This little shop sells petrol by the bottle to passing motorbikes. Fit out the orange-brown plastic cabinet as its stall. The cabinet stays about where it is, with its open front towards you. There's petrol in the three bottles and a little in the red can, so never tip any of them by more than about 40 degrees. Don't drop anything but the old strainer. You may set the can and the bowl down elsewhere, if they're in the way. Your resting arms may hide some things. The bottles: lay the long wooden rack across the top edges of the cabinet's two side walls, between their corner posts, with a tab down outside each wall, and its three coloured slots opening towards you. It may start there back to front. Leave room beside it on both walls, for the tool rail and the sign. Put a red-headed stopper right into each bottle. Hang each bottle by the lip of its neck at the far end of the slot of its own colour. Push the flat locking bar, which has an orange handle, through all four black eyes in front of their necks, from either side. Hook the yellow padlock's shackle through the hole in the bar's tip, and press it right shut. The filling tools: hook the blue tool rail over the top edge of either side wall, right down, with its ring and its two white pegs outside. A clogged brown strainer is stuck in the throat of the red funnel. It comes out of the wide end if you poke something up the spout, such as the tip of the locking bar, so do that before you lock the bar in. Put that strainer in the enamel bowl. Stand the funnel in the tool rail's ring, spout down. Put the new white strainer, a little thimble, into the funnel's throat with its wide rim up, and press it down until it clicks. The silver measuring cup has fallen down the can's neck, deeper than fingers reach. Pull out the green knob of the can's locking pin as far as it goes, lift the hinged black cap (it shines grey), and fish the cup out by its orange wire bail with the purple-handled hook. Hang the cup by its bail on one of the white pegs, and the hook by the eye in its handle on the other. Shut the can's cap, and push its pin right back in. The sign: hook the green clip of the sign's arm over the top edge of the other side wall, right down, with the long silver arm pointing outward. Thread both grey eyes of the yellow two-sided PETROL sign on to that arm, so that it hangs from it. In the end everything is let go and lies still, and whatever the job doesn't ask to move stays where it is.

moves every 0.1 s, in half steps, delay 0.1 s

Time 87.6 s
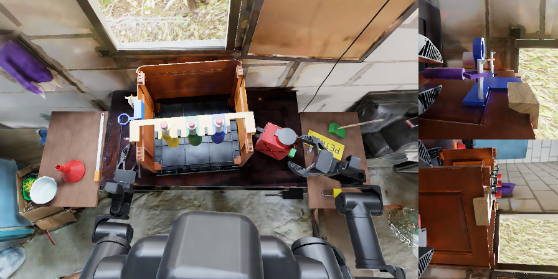C573 R566703303410500544544500590094e609682195 L422722310515501599599500485030e410690172

R500506502 L470516439484496500500
L451530449468492499500
R502488502 L425538455460488498506
R506476503 L409550453457484494506
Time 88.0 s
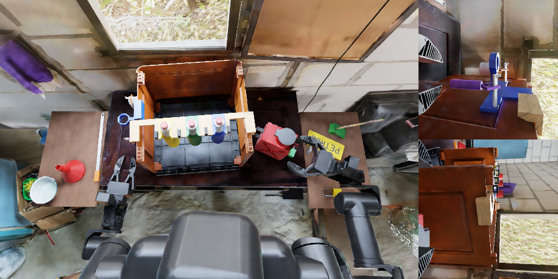C573 R566704304410500544544500590094e608683195 L414727299511515598599496490031e408680163

R526480521 L400552450455484495511
R544494536 L398550446455486497508
R537526530 L396544446456490500509
R520552516 L396542446454492503506
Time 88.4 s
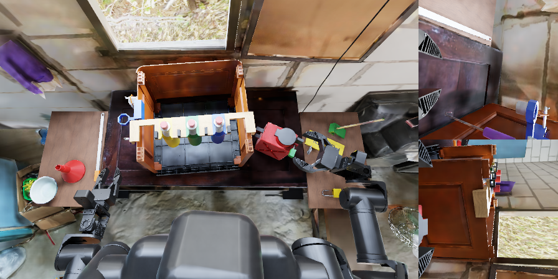C573 R571702308410500544544499590094e609683199 L394738289502546589599490503041e399667160

R505564506 L396536450450498507500
R500560504 L397530454449502511500
R500546502e472530517 L421520472459506512500
R500532502e475524513 L446514485469508511500
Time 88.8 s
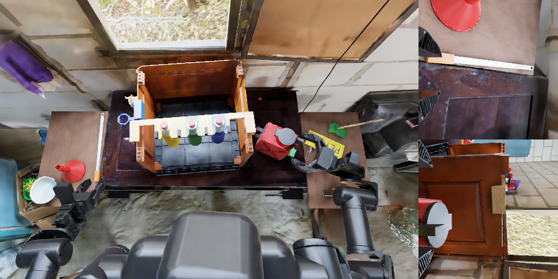C573 R573714308410500544544500590094e605688204 L375746279499573568600496507045e388657165

R503512506 L473508495484504506500
R502500504 L488502499
L498504496
L500502496
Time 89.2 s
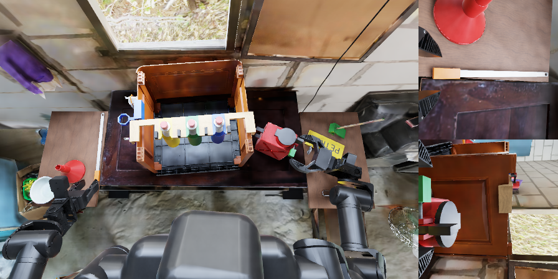C573 R573717309410500544544500590094e603691206 L370747278498580560600500504046e382654170

L500502496
L500502496
L500502498
L500502498
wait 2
R501500512 L501522512
R502502524 L501542526
R503502528 L500548536
R506504523 L498548536
R508504521 L499534526
